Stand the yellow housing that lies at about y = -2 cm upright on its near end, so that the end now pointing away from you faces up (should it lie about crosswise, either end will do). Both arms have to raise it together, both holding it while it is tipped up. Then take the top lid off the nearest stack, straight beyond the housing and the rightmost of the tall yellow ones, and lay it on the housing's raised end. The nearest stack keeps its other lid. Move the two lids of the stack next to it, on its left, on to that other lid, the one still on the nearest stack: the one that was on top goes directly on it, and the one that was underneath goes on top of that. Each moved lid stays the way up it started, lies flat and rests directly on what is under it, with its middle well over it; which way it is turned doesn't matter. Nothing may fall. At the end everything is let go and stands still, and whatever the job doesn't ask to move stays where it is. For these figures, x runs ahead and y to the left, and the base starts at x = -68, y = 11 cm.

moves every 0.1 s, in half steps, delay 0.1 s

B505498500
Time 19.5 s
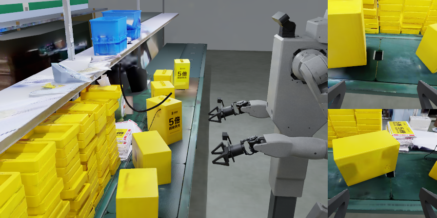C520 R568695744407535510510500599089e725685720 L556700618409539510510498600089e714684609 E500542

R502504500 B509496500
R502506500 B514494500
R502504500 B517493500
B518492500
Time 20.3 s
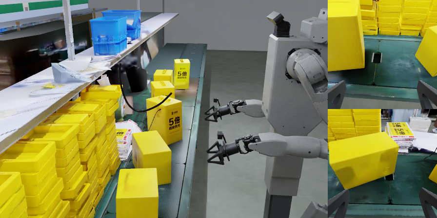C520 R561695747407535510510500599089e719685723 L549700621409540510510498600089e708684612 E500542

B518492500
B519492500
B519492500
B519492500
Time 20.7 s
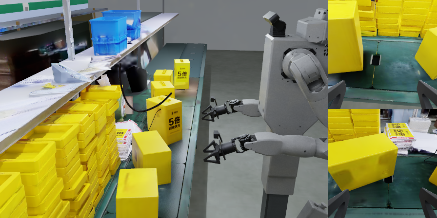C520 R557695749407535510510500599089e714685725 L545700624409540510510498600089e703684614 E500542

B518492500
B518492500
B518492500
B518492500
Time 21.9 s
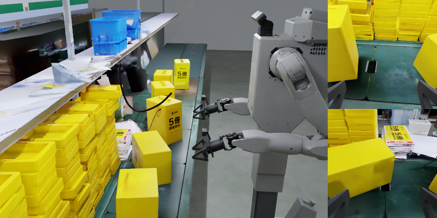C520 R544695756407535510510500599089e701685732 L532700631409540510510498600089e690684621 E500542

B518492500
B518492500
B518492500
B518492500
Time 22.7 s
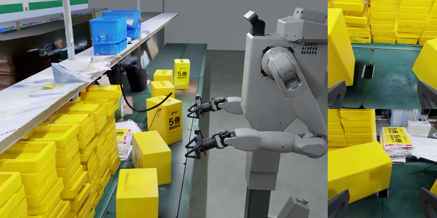C520 R535695761407535510510500599089e692685737 L523700635409540510510498600089e681684626 E500542

B519492500
B518492500
B518492500
B518492500
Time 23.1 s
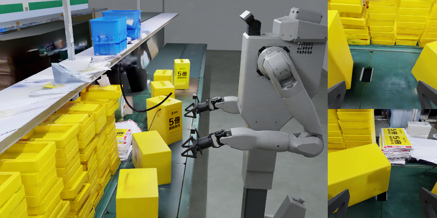C520 R530695763407535510510500599089e687685739 L518700638409540510510498600089e677684628 E500542

B518492500
B518492500
B518492500
B518492500
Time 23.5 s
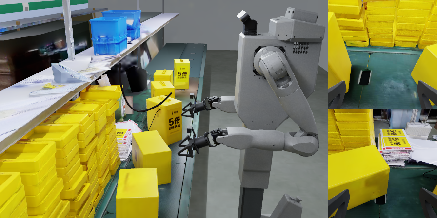C520 R526695766407535510510500599089e683685742 L514700640409540510510498600089e672684631 E500542

B518492500
B519492500
B519492500
B519492500
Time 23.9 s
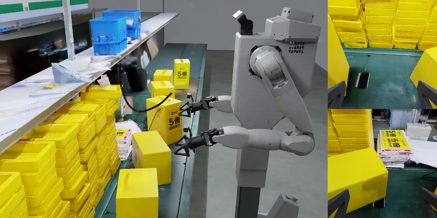C520 R521695768407535510510500599089e679685744 L509700642409540510510498600089e668684633 E500542

B518491500
B518491500
B518492500
B518492500
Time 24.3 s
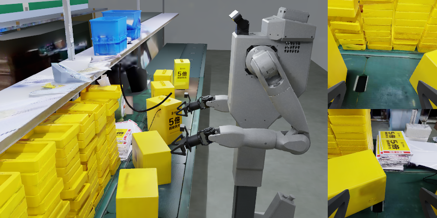C520 R517695771407535510510500599089e674685746 L505700645409540510510498600089e663684635 E500542

B519492500
B519492500
B519492500
B518492500
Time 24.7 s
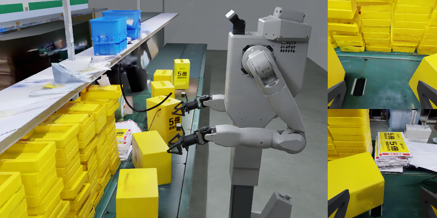C520 R512695773407535510510500599089e670685749 L500700647409540510510498600089e659684638 E500542

B518492500
B518492500
B518492500
B518492500
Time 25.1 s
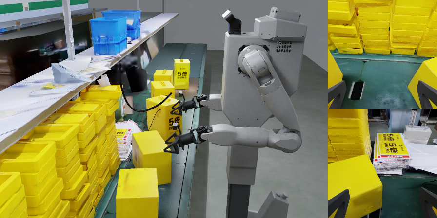C520 R508695775407535510510500599089e665685751 L496700649409540510510498600089e654684640 E500542

B518492500
B518492500
B519492500
B519492500
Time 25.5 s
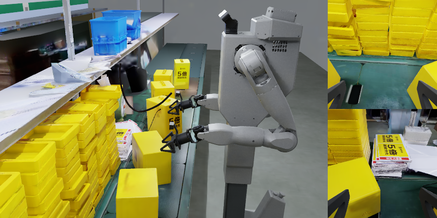C520 R504695777407535510510500599089e661685753 L492700652409540510510498600089e650684642 E500542

B519491500
B519491500
B518491500
B518492500
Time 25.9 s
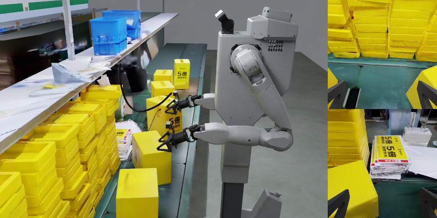C520 R499695780407535510510500599089e656685756 L487700654409540510510498600089e645684645 E500542

B518492500
B518492500
B518492500
B518492500
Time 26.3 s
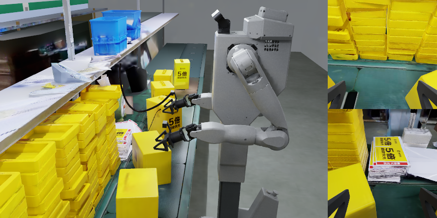C520 R495695782407535510510500599089e652685758 L483700656409540510510498600089e641684647 E500542

B514494500
B509496500
B505497500
hold
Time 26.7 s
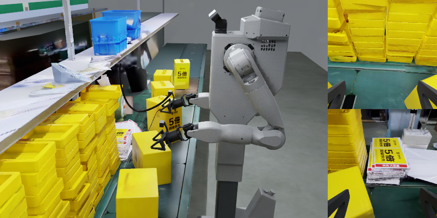C520 R492695784407535510510500599089e649685760 L480700658409540510510498600089e638684649 E500542

hold
hold
hold
R490502501509490491460 L500484498505514493460
R480504502516478482460 L498468496513528487460
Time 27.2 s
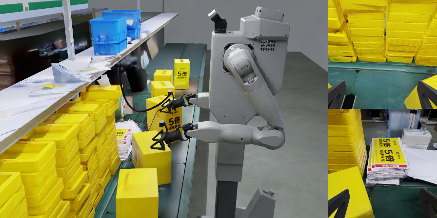C520 R492697783408537509509499600074e647685764 L480701659410542514513495599075e637685645 E500542

R471498507522472482460 L495452488511532487460
R469492509522472482460 L491446491507532489460
R471498511522474482462 L499454506507536487461
R470500505522474482479 L501458508507536485478
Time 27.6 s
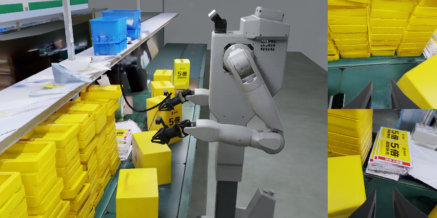C520 R487697784413550497488485598000e641686782 L481693659422549539536484592002e630685631 E500542

R473500509524474479500 L501460512503534486500
R471498509524472479500 L504460520501534486500e436476388
R469496511524472481500 L510468535497536486500e434468384
R469498513524472479500 L519474548490540485500e426462383
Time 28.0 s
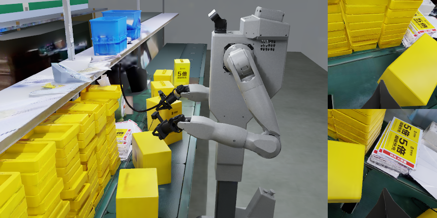C520 R483698784423563490468475591000e630683803 L482687663438555556553477582000e619682613 E500542

R471496515522474482500 L522482562485538487500e421460393
R471494515522476484500e429460598 L525486572481534490500e409444378
R476494517519482488500 L523492564483528492500e407428375
R479494514515486490500 L525502566479524494500e402424381
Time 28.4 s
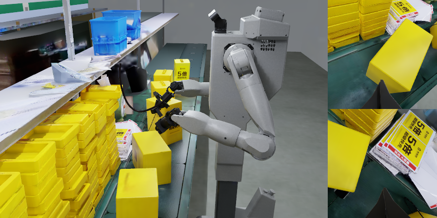C520 R478698785433573487450469581000e618677820 L486685674453563562566478572000e607675596 E500542

R481496510513486489500 L528512574476522496500e391424392
R482500506513484487500 L533514583474522499500e376426408
R481492514511490493500 L522508560478516500500e396438430
R481492512511490493500 L518510557478512502500e403454454
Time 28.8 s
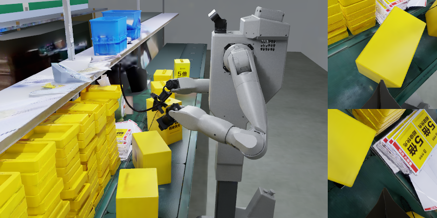C520 R476699786441579487439467572000e609673828 L492688687462571559572483567000e593667584 E500542

R486500501511488489500 L514514559481508506500e405468477
R483502496511486487500 L513514567481506506500e405482496
R482496500508490495500 L509506553486506505500e423486498
R481492508510490495500e461476530 L506510556487504507500e421492510
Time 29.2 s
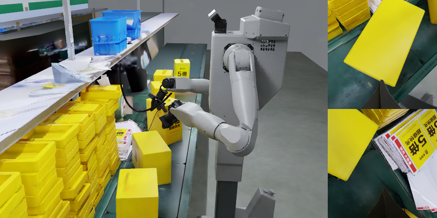C520 R474699786449585487430468564000e602673828 L496693696463577553575491565000e579662580 E500542

R483498510513486491500e453468537 L506514562485504508500e418500520
R481498510515484486500 L507518570485502508500e415508535
R477488514512490495500 L502510556489502507500e430504527
R477488512512490495500 L502514562491502509500e440518542
